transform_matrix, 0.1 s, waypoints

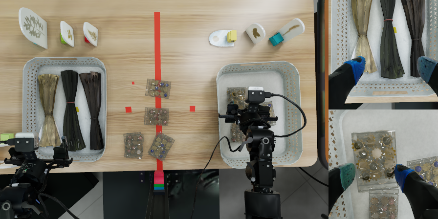R 311 -271 64, 47 -7 -88, -8 -100 4, 51. L 226 295 153, 57 -2 -82, -2 -100 1, 70. Camera 302 -13 855, 0 -1 -100, -3 -100 1
right matrix: 0.877 -0.076 0.474 0.311 -0.049 -0.996 -0.069 -0.271 0.478 0.038 -0.878 0.064; gripper: 0.051
left matrix: 0.819 -0.022 0.573 0.226 -0.014 -1.000 -0.018 0.295 0.573 0.007 -0.819 0.153; gripper: 0.070

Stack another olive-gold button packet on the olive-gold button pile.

right matrix: 0.878 -0.065 0.474 0.317 -0.042 -0.997 -0.059 -0.271 0.477 0.032 -0.879 0.052; gripper: 0.011
left matrix: 0.820 -0.021 0.572 0.225 -0.013 -1.000 -0.018 0.296 0.572 0.007 -0.820 0.154
